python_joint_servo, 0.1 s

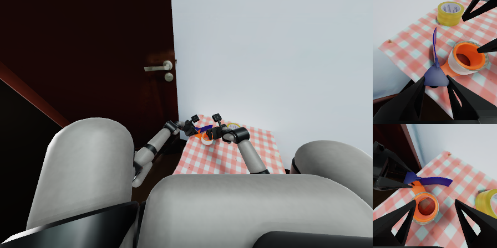R joints 15 22 -11 -134 5 63 -9, 512 -117 90, 66 28 -70, 39 -92 0, 84. L joints -10 20 -27 -92 -9 23 -50, 554 -10 45, 25 -72 -65, -95 -32 -1, 43. Torso joints 527. Base. Camera 63 61 623, 69 -1 -72, 0 -100 0
right.servo_j([0.262, 0.382, -0.191, -2.337, 0.093, 1.108, -0.162])
right.gripper.move(0.084)
left.servo_j([-0.178, 0.344, -0.473, -1.609, -0.155, 0.407, -0.879])
left.gripper.move(0.043)
torso.move(0.527)
base.move(0.000, 0.000, 0.000)

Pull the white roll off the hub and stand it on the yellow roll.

right.servo_j([0.346, 0.411, -0.202, -2.436, 0.094, 1.124, -0.124])
right.gripper.move(0.090)
left.gripper.move(0.025)
